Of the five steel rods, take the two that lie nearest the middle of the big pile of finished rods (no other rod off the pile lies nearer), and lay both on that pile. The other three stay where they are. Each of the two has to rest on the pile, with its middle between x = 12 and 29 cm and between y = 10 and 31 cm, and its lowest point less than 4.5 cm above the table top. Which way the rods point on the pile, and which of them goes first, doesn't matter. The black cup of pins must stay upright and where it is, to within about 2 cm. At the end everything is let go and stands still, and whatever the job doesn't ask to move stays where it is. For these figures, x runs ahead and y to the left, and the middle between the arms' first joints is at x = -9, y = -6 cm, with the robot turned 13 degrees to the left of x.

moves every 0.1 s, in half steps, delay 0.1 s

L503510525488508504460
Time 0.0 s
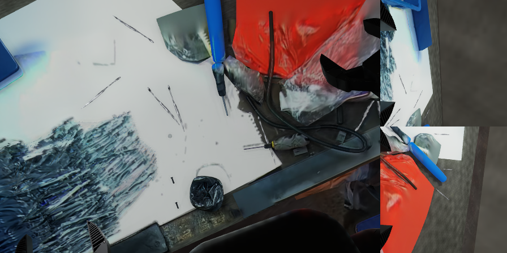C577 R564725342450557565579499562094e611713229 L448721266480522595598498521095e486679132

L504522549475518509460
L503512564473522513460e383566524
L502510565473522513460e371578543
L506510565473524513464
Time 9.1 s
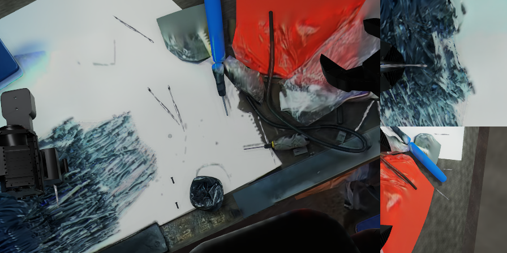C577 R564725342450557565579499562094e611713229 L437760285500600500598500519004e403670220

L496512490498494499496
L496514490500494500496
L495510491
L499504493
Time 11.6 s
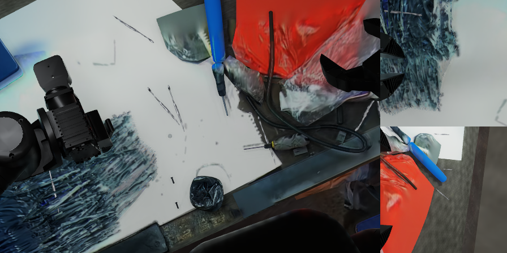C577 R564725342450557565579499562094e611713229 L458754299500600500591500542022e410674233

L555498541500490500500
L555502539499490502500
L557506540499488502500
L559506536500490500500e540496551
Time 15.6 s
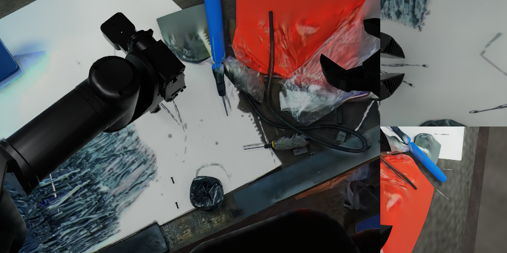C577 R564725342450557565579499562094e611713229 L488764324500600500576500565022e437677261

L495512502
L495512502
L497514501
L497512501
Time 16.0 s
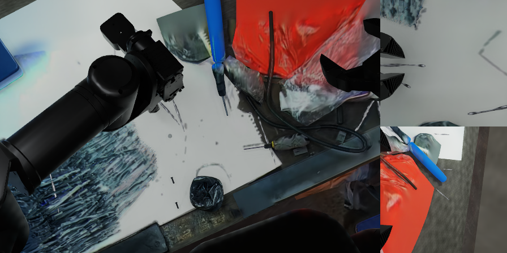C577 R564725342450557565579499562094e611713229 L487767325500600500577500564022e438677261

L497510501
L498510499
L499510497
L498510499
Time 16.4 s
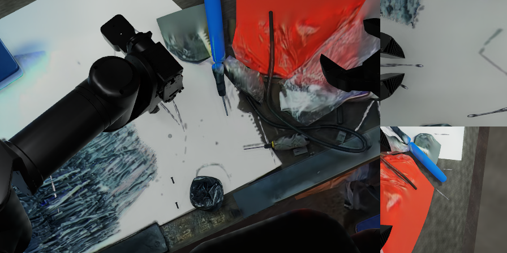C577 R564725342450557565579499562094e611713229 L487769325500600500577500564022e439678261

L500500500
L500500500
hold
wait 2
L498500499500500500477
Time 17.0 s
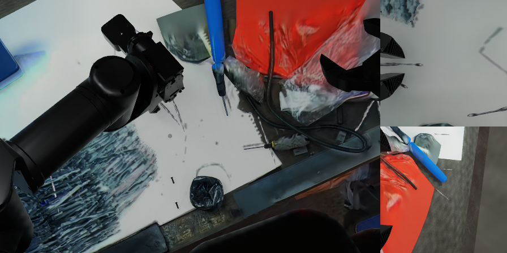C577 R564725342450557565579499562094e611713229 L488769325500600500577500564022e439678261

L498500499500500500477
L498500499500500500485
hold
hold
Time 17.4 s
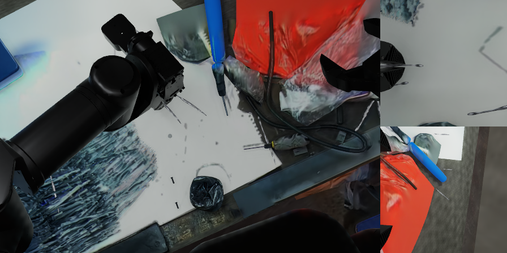C577 R564725342450557565579499562094e611713229 L488768326501600500577499564004e439678261

hold
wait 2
L486466488
L473432476
L461430474503506499497
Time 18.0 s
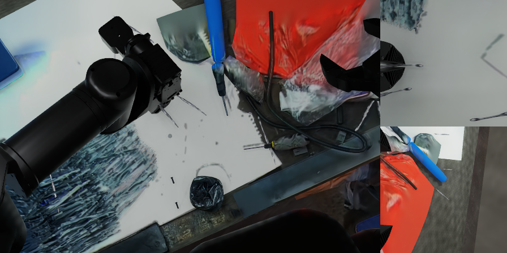C577 R564725342450557565579499562094e611713229 L485765323500600499577501564004e436677259

L459448468503512499497
L460466467500512500497
L460474467501512498497
L454480460503514499497
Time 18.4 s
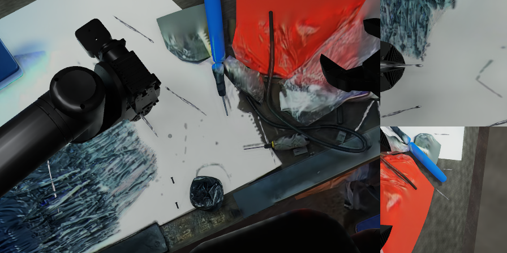C577 R564725342450557565579499562094e611713229 L477756316500600499581500558004e424671253

L452484464502514501497
L455488462500514500497
L451490461503514499497
L450494463502512501497
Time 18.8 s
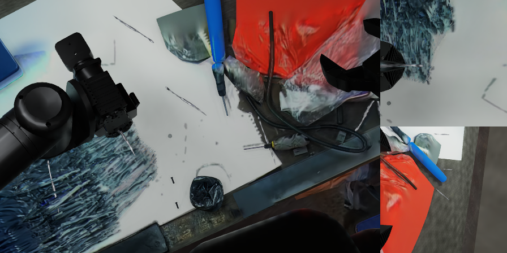C577 R564725342450557565579499562094e611713229 L467754307500600499587500550004e415668245

L453498462500514500497
L451500461501516498497
L450502463502512501497
L454506464502514501497
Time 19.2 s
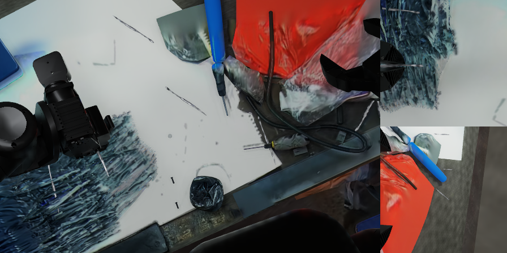C577 R564725342450557565579499562094e611713229 L456754298500600499591500541004e408666236

L457510463500516500497
L455510467500512500497
L473506481502508501497
L481510488502506501497
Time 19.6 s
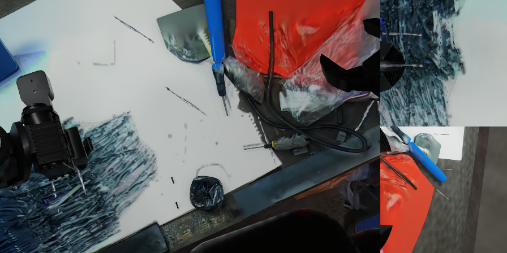C577 R564725342450557565579499562094e611713229 L447757291500600499595500532004e404664229

L487514488501508498497
L484518487500506500497
L487516490
L490512492500504500497
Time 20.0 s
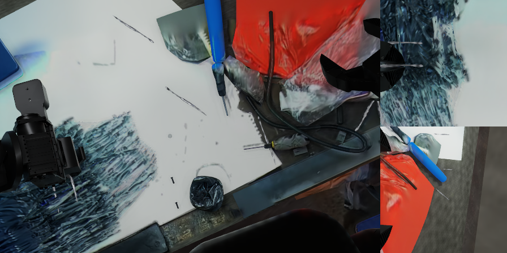C577 R564725342450557565579499562094e611713229 L444760288500600500596500527004e403664227

L491510494
L491508496500504500497
L491508494
L491510494501502498497
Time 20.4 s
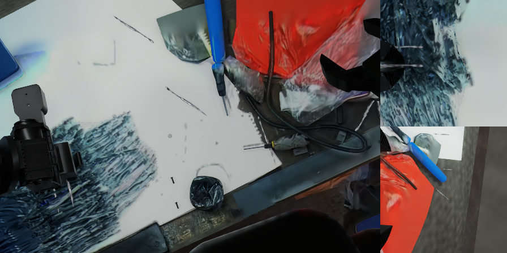C577 R564725342450557565579499562094e611713229 L442762287500600499597500525004e403665226

L495506496
hold
hold
hold
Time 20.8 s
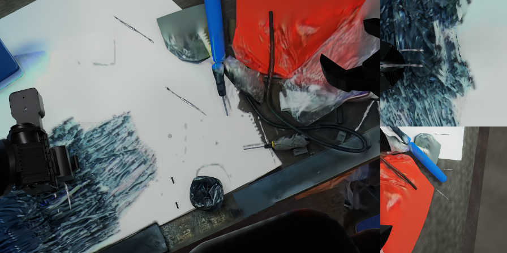C577 R564725342450557565579499562094e611713229 L441763286500600499597500524004e403665225

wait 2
L501500503502500501519
L501500503502500501519
L502496501500500500516
L500494500500500500507
L526472517500494500500
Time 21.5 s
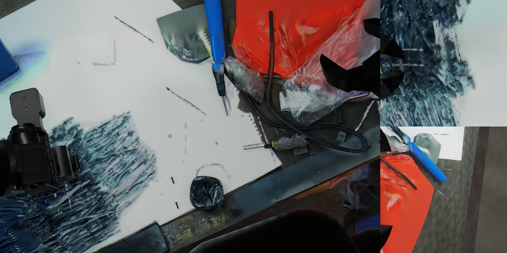C577 R564725342450557565579499562094e611713229 L441763286500600500597500524021e403665225

L553448534500488500500
L569456547503486499500
L566476544502482501500
L564486539500478500500
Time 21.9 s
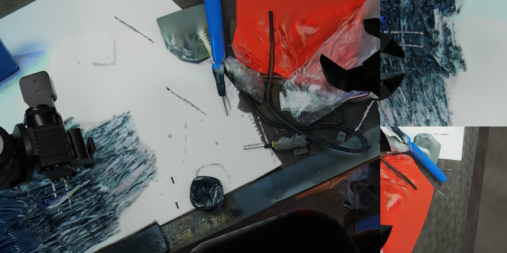C577 R564725342450557565579499562094e611713229 L450756292500600500594500533022e405664230

L569492538501480498500
L567496538501482498500
L568498536498484499500
L565498537498482499500
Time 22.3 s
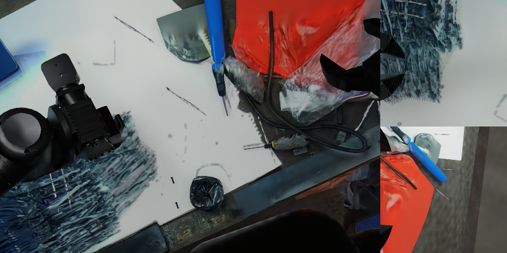C577 R564725342450557565579499562094e611713229 L463754300500600500588500547022e410668239

L566500539500482500500
L565502537500482500500
L568504536500482500500
L565506537500482500500
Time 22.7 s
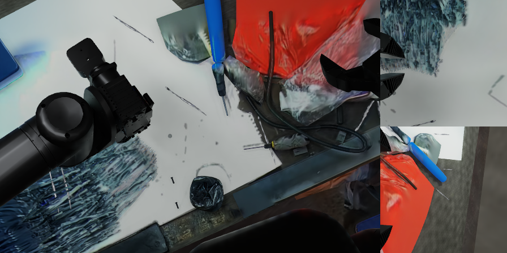C577 R564725342450557565579499562094e611713229 L476754308500600500581500558022e419671248

L566508535499482497500e554508548
L565510537498480499500e558508545
L558510538499480502500
L555510530500482500500
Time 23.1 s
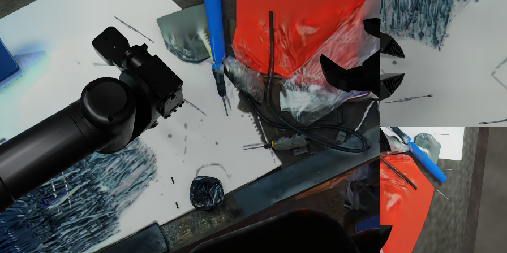C577 R564725342450557565579499562094e611713229 L489756316500600500572500569022e429674256

L539508520500486500500
L533510515500490500500
L526512515500490500500
L525512512498490499500
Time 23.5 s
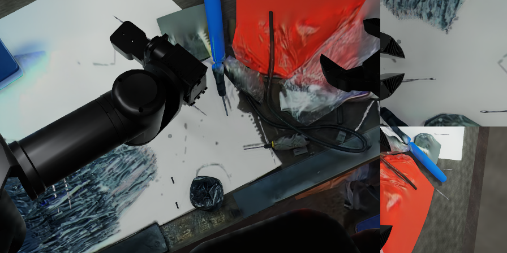C577 R564725342450557565579499562094e611713229 L496758320500600500565500576022e438676261

L522508511500492500500
L518506509500494500500
L514508508500496500500
L512508507500494500500
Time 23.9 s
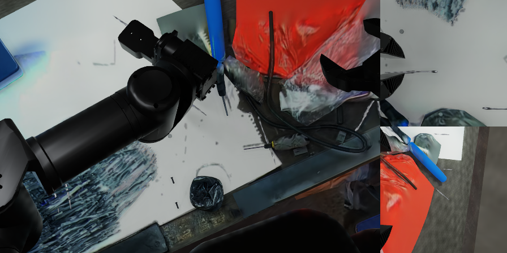C577 R564725342450557565579499562094e611713229 L500759322500600500562500579022e443678263

L515506506
L517506507501496498500
L511504504
L504502500
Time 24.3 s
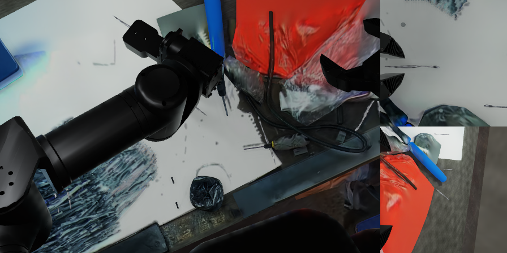C577 R564725342450557565579499562094e611713229 L502761324500600500559500581022e445679263

hold
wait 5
L499504502
L496508505
L494510504
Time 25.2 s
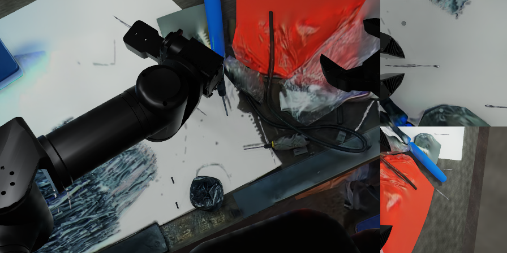C577 R564725342450557565579499562094e611713229 L502761324501600500559499581022e445679263

L494512504
L494514504
L495512502
L495512502
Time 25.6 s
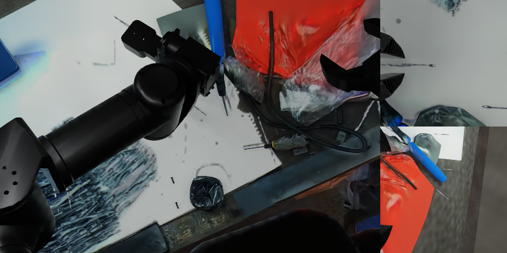C577 R564725342450557565579499562094e611713229 L501763325501600501559499581022e446680263

L495514502497500501500
L495514502
L497514501
L498516499
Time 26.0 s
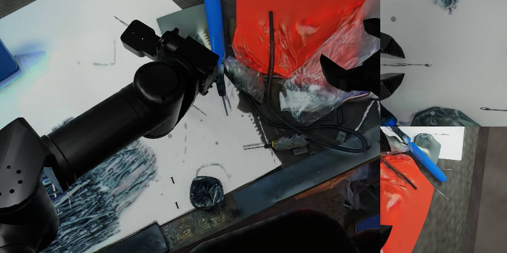C577 R564725342450557565579499562094e611713229 L501766326500600500559500581022e447680263

L497514497
L499512497
L498510499
L498510499
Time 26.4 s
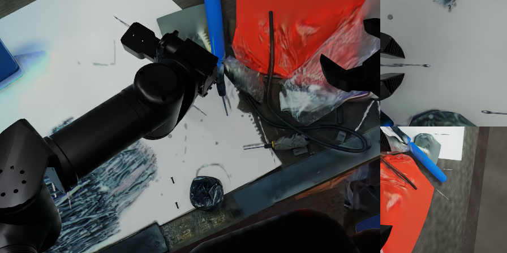C577 R564725342450557565579499562094e611713229 L501768326500600500558500581022e448681263

L498510499
L500510500
L499514497e505514493
L500500500
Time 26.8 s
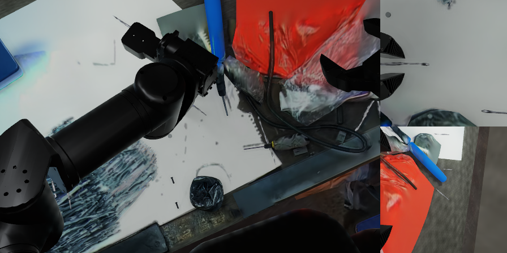C577 R564725342450557565579499562094e611713229 L501769326500600500559500581022e449681263

L500500500500500500500
L500500500
hold
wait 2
L498500499500500500478
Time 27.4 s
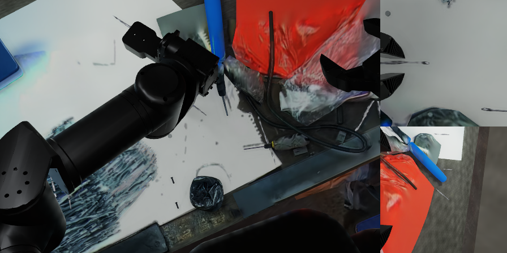C577 R564725342450557565579499562094e611713229 L501769327500600500559500581022e449682263

L498500499500500500478
L498500499500500500485
L496500499
L496500500
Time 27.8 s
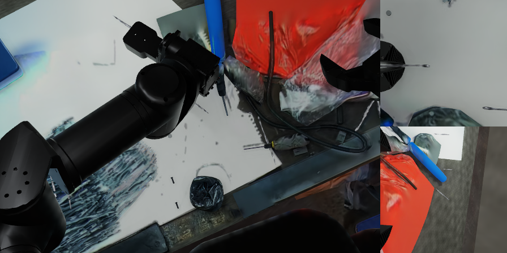C577 R564725342450557565579499562094e611713229 L501768327501600501559499581004e449682263

L496500500
L496500500
L496500500
L496500500
L496500500
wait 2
L494496498499512502496
L493492495499526502496
L489492496500534500496
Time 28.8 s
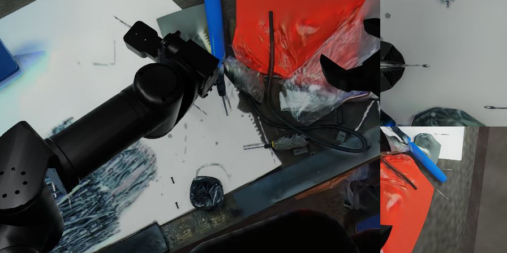C577 R564725342450557565579499562094e611713229 L501768326500600500564500577004e448682263

L484492496500536500496
L480496492500534500496
L483496493502532501496
L486498497502520501496
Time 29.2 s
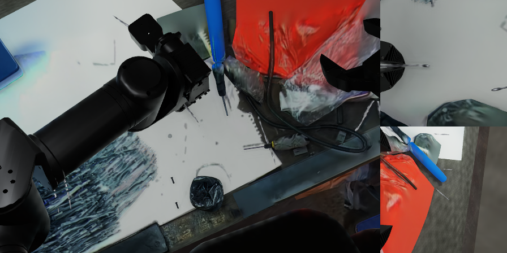C577 R564725342450557565579499562094e611713229 L498767324500600499581500558004e444678263

L493500497500520500496
L490502494500526500496
L488500497502522501496
L490504498502522501496
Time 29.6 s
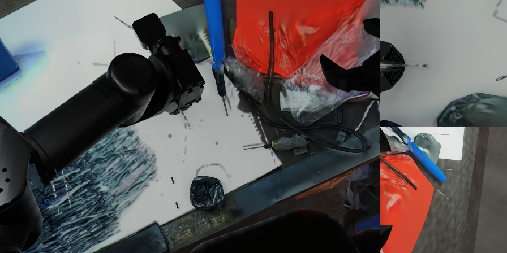C577 R564725342450557565579499562094e611713229 L496767322500600500590500544004e443676264

L493508497500526500496
L494504500499516502496
L501500503
Le503508497
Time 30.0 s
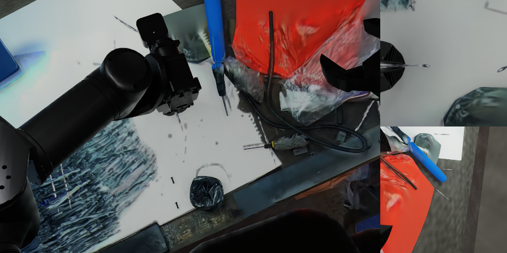C577 R564725342450557565579499562094e611713229 L494768322500600500594500533004e443675264

hold
L505500498
hold
hold
